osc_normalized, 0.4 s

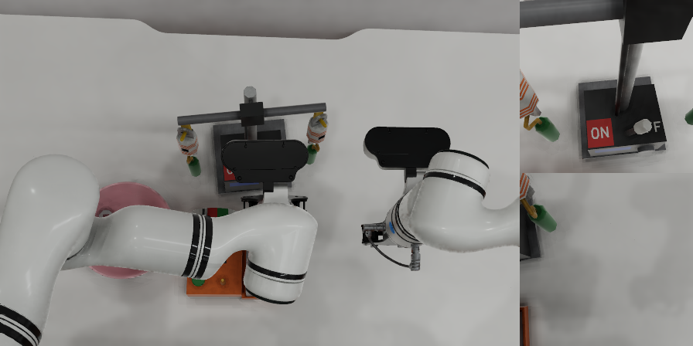R 309 -183 131, 8 0 -100, 3 -100 0, 32. L 363 -21 133, 43 1 -90, 3 -100 1, 0. Camera 103 -10 1057, 31 1 -95, 3 -100 0

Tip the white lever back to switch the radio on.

[0.000, 0.000, 0.000, 0.000, 0.000, 0.000, -0.05, 0.264, -0.066, -0.126, 0.007, -0.424, -0.006, 1.00]
